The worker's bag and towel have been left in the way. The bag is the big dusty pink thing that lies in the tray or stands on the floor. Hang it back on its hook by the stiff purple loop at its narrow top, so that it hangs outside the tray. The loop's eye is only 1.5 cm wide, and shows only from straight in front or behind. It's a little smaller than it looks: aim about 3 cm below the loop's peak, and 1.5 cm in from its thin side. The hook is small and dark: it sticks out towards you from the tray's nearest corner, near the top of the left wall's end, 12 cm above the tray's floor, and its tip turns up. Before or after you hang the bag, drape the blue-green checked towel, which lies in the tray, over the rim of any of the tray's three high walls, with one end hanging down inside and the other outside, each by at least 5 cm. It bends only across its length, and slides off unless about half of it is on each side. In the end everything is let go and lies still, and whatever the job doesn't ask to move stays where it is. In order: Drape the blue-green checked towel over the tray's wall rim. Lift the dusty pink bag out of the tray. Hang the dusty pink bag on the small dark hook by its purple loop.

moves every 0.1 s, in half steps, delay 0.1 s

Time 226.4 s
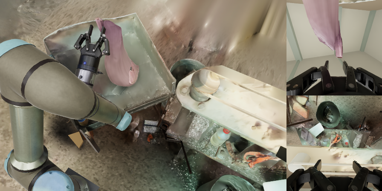C561 R602644284523587543411500546087 L458655412521469593402500522044

L496490487427500516500
L497490488435500514500
L497492490453500509500
L497490488450500511500
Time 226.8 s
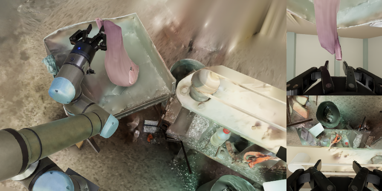C561 R602644284523587543411500546087 L457654410522513597402500522044

L498492492448500512500
L496484491453498509500
L496486491450498511500
L497488495442500513500
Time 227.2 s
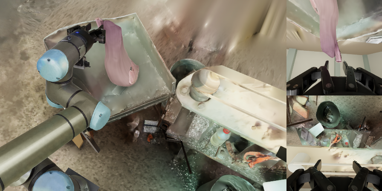C561 R602644284523587543411500546087 L457653409519543588402499522044

L498478496429500515500
L499482503427500516500
L501484506427498516500
L502484513426500516500
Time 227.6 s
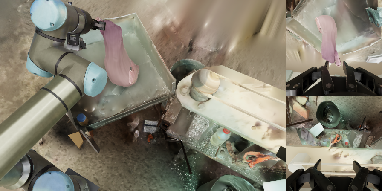C561 R602644284523587543411500546087 L457650409513578562402499522044

L503484514427498516500
L504488522427500516500
L506492526427500516500
L505494529434500515500
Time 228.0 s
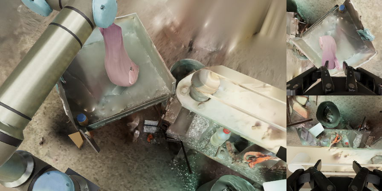C561 R602644284523587543411500546087 L457647412504598520402499521044

L504494527442500513500
L503498519460500509500
L503498514473500504500
L500500504487500502500
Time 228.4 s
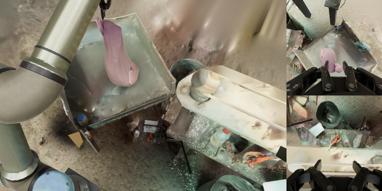C561 R602644284523587543411500546087 L458646416496599486402499522044

hold
hold
hold
hold
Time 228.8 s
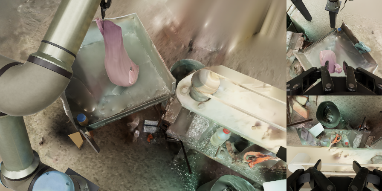C561 R602644284523587543411500546087 L458646416496598482402500522044

L502504513502498499490
L502506526502498499490
L502512550504496498490
L503516565503496496500
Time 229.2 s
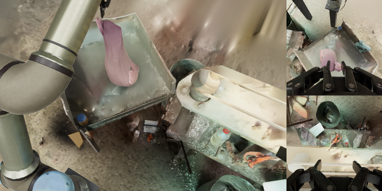C561 R602644284522587543411500546087 L459647419496599483402500521034

L502522564503496496500
L503524552501496497500
L501528524
L500530509
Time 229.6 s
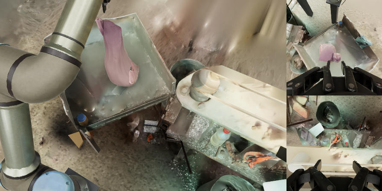C561 R602644284522587543411500546087 L459650429498599484402501519034

L499520498
L499504498
hold
hold
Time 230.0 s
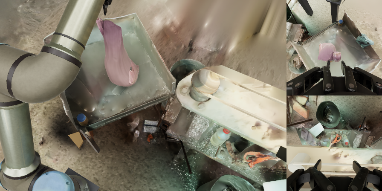C561 R602644284522587543411500546087 L459654430498599484402501518034

hold
L500508496
L500520496502502499500
L500530496
L502532495
L502532495500502500500
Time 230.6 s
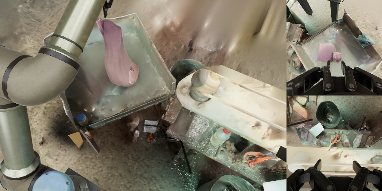C561 R602644284522587543411500546087 L459658429499599485402502519034

L502530495
L501516497
L502506499
hold
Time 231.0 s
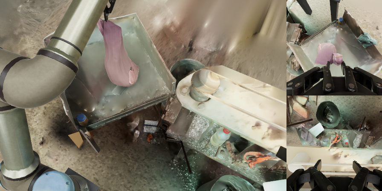C561 R602644284522587543411500546087 L459662429499599485402502520034

hold
L502498499502502499466
L500498500502502499466
L500498500500502500467
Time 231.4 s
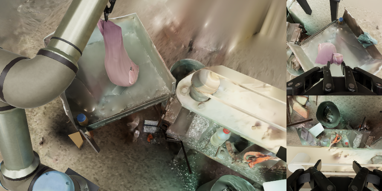C561 R602644284523587543411500546087 L459662429499599485402502520026

L500500500500500500483
L500500500500500500491
L500500500500500500492
L499486498500502500492
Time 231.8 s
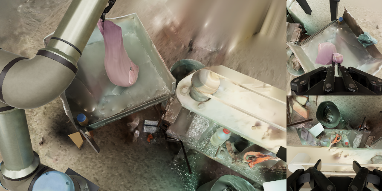C561 R602644284523587543411500546087 L459662428499599485402502520008

L498476496500504500492
L500458491500508500492
L500442487499512498492
L506444472501520497492
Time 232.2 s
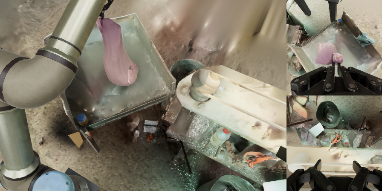C561 R602644284523587543411500546087 L459656427498599485403502524008

L512454461501528497492
L526474430501544497492
L533480413501558497492
L542490390503568496492
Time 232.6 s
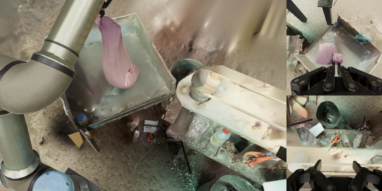C561 R602644284523587543411500546087 L462649419497599486410503543008

L545488387502572495492
L547490379502574495492
L547488381502574495492
L544490380504574494492
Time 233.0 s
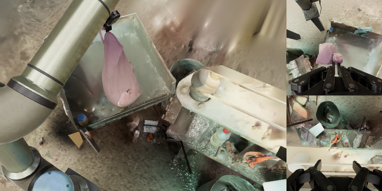C561 R602644284523587543411500546087 L470647398494599489438505579008

L542490381502574495492
L531494378503572496492
L521496374503568496492
L503502369503562496492
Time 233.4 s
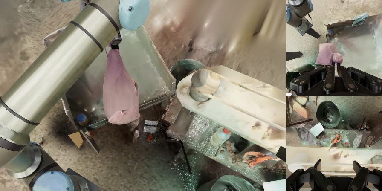C561 R602644284523587543411500546087 L477646376493600493480505598008

L493504368502558495492
L483508366501554497492
L480510365500554496492
L480520372501554497492
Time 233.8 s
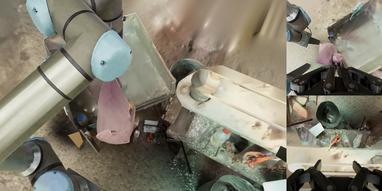C561 R602644284523587543411500546087 L476647352494600497517504598008

L480528383502556495492
L482554409501540497492
L484574432501524497492
L488606461500508500492
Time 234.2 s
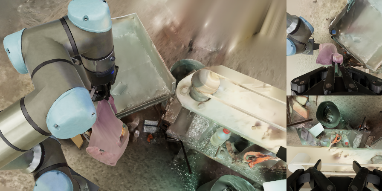C561 R602644284523587543411500546087 L472653332495600499545503589008

L489622478
L488636493
L488636493
L481636494
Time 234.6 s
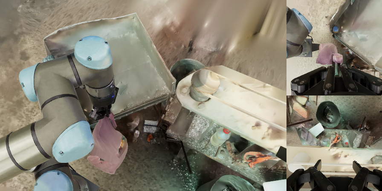C561 R602644284523587543411500546087 L470675328495600499548503588008

L475634494
L461630493
L450624493
L446608491
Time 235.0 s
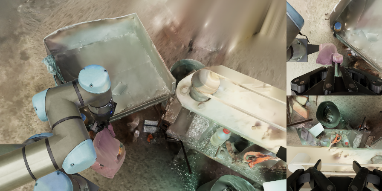C561 R602644284523587543411500546087 L465700327495600499548503588008

L448594494
L462566494
L472546498
L488520499
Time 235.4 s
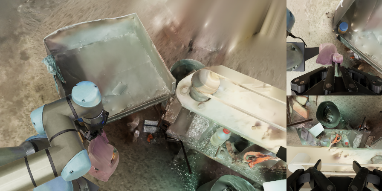C561 R602644284523587543411500546087 L457715326495600499548503588008

L496508500
hold
hold
L487500500
L474500502
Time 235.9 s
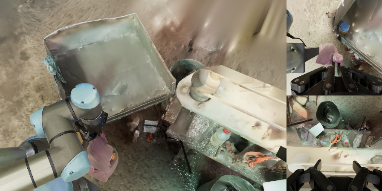C561 R602644284523587543411500546087 L456717325495600499548503588008

L439502503
L418502505
L392500506
L385498510
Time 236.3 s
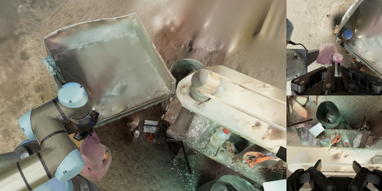C561 R602644284523587543411500546087 L445717326495600499548503588008

L391500513
L408502516
L436502516
L453500514
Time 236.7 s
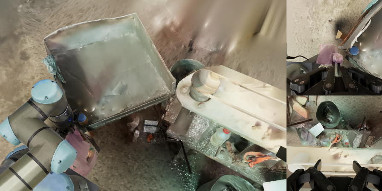C561 R602644284523587543411500546087 L427717329495600499548503588008

L479498508
L491500504
hold
hold
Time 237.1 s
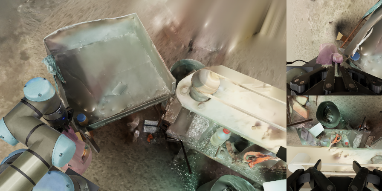C561 R602644284523587543411500546087 L423717330495600499548503588008

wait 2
L504500509
L509502518
L514500524
L515500526
L515500526
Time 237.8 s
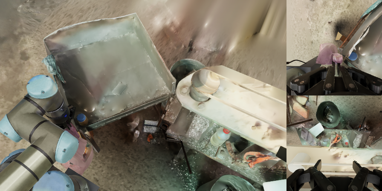C561 R602644284523587543411500546087 L424717333495600499548503588008

L514502524
L509506518
L503512512
L501516506
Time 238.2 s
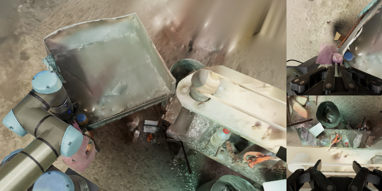C561 R602644284523587543411500546087 L426718337495600499548503588008

L498520501
L500512500
L500506500
hold
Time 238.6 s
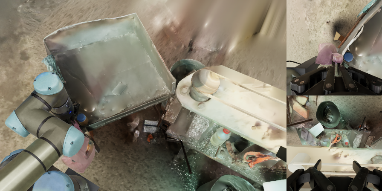C561 R602644284523587543411500546087 L426720337495600500548503588008

hold
L500500500500500500522
L500500500500500500522
L500500500500500500522
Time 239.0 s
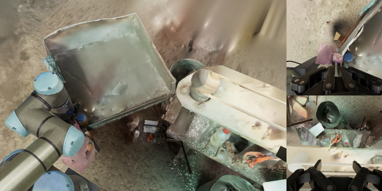C561 R602644284523587543411500546087 L426720337495600499548503588013

L500500500500500500512
L500488500
L502476499
L504450503
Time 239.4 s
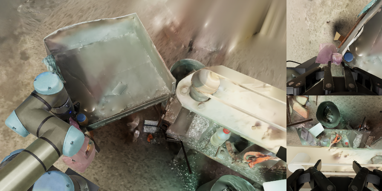C561 R602644284523587543411500546087 L426719337495600499548503588030

L504436505
L508422521501496497500
L512422534500492496500
L514422551501490493500
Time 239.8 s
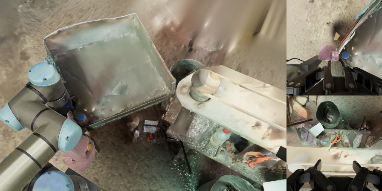C561 R602644284523587543411500546087 L427708339496600499547502588030

L517424556501488493500
L511442546502492495500
L509460531501494497500
L502484513
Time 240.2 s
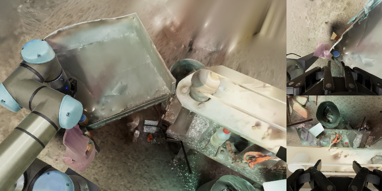C561 R602644284523587543411500546087 L430696348500600500541500591030

L501492506
hold
hold
hold
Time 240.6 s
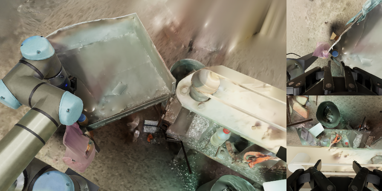C561 R602644284523587543411500546087 L430694349500600500541500591030

hold
hold
hold
hold
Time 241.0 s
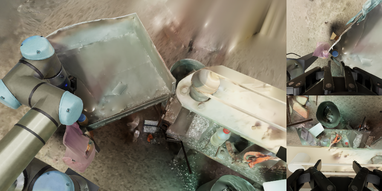C561 R602644284523587543411500546087 L430694349500600500541500591030

hold
hold
hold
hold
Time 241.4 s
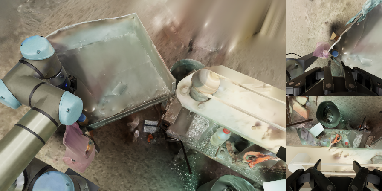C561 R602644284523587543411500546087 L430694349500600500541500591030

hold
hold
hold
hold
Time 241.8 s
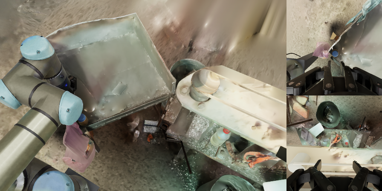C561 R602644284523587543411500546087 L430694349500600500541500591030

done
